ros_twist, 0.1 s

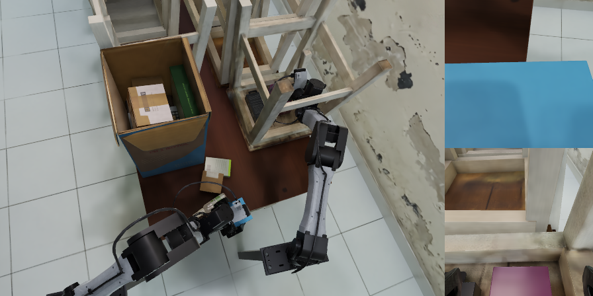R 674 -498 155, 92 10 -38, 10 -99 -2, 90. L 172 -177 89, 20 -74 -65, -97 -26 0, 83. Camera 61 13 1082, 35 -17 -92, -19 -97 11

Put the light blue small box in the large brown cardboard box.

right_twist: {linear: {x: 0.000, y: 0.000, z: 0.000}, angular: {x: 0.00, y: 0.00, z: 0.00}}
right_gripper: {position: 0.091}
left_twist: {linear: {x: -0.002, y: 0.008, z: -0.006}, angular: {x: 0.00, y: 0.00, z: 0.00}}
left_gripper: {position: 0.077}
